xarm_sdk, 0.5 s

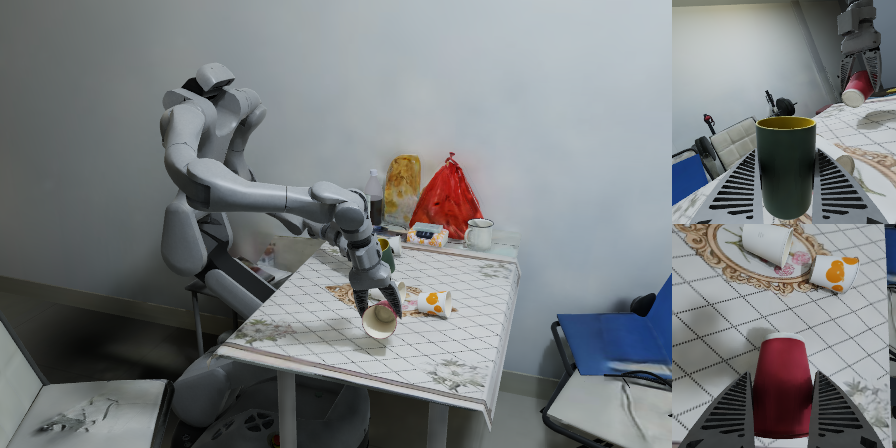R 592 -233 98, 17 29 -94, 97 13 21, 83. L 492 122 102, 87 -49 -6, -47 -79 -39, 71. Camera 958 -1612 868, -32 88 -34, 94 34 0
right.set_servo_cartesian([592.3, -233.0, 97.8, 167.4, -14.9, 101.1])
right.set_gripper_position(590)
left.set_servo_cartesian([491.8, 122.2, 102.1, -98.4, -66.9, -111.9])
left.set_gripper_position(501)

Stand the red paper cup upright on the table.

right.set_servo_cartesian([591.9, -233.1, 97.5, 167.5, -15.0, 100.9])
right.set_gripper_position(558)
left.set_servo_cartesian([492.7, 123.5, 102.7, -93.4, -15.2, -118.7])
left.set_gripper_position(465)
